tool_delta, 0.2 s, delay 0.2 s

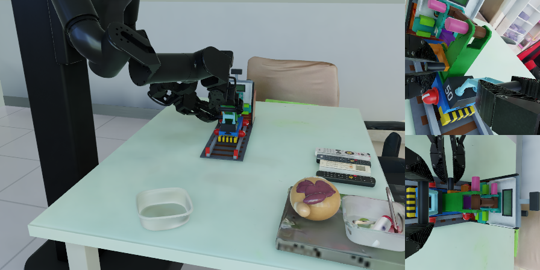R 87 417 1280, 17 64 75, 97 0 -23, 64. L 44 471 1376, 81 53 26, -18 65 -74, 15. Camera 556, 0 37 93, 100 0 0

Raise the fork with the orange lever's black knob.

R500500500500500500459 L492506507500500501485
